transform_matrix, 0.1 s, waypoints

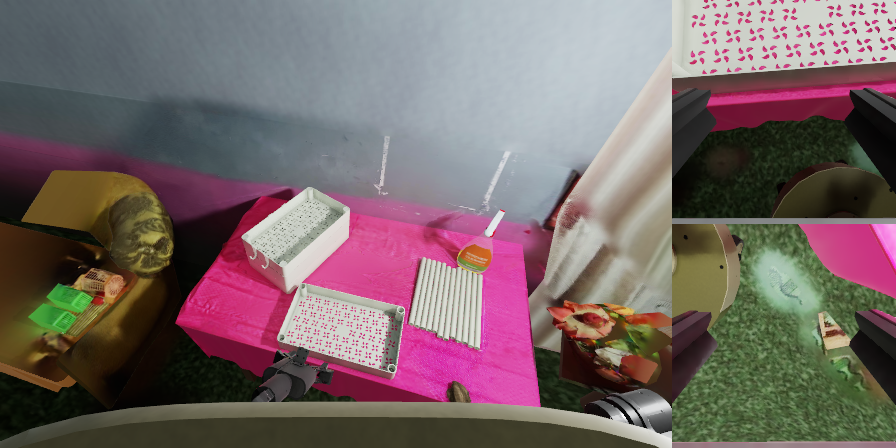R 241 -413 73, 0 0 -100, 54 -84 0, 78. L 453 72 99, 54 -20 -82, -34 -94 0, 78. Base. Camera 118 1 977, 69 0 -72, 0 -100 0
right matrix: 0.840 0.543 0.002 0.241 0.543 -0.840 0.004 -0.413 0.004 -0.002 -1.000 0.073; gripper: 0.078
left matrix: 0.767 -0.345 0.541 0.453 -0.283 -0.939 -0.198 0.072 0.576 -0.001 -0.817 0.099; gripper: 0.078
base: 0.000 0.000 0.000

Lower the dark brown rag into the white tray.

right matrix: 0.839 0.544 -0.001 0.240 0.544 -0.839 0.006 -0.412 0.003 -0.006 -1.000 0.073
left matrix: 0.766 -0.346 0.542 0.453 -0.284 -0.938 -0.199 0.071 0.577 -0.001 -0.817 0.099
base: 0.005 0.002 0.002
